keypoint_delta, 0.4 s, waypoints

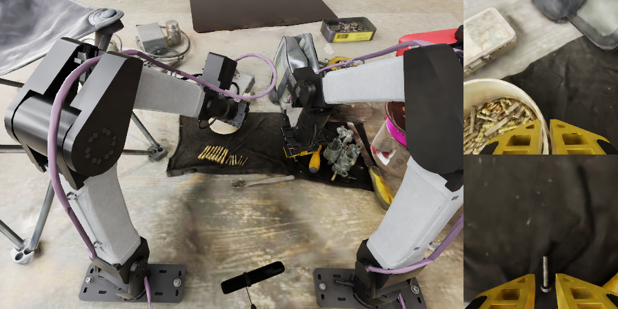R 166 538 424, -4 99 14, 98 1 19, 15. L 17 482 521, 39 69 60, 85 -3 -53, 6. Camera 567, -1 79 61, 100 1 0

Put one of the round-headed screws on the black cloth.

R497505497495500500504500502 L510506498515483504527482502
